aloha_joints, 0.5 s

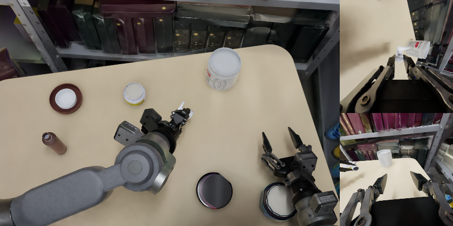R joints -99 67 27 130 14 -15 -1, 408 -151 93, 90 31 -31, 33 -94 3, 67. L joints 42 -43 21 -131 -120 -37 -58, 436 83 69, 69 -25 -68, 62 -30 73, 23. Camera 97 78 928, 36 5 -93, 14 -99 0
[0.741, -0.747, 0.373, -2.280, -2.086, -0.648, -1.020, 0.26, -1.724, 1.167, 0.466, 2.266, 0.240, -0.265, -0.009, 0.76]

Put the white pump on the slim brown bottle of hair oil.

[0.958, -0.709, 0.299, -2.348, -1.842, -0.656, -0.934, 0.10, -1.639, 1.110, 0.371, 2.282, 0.225, -0.352, -0.087, 0.74]
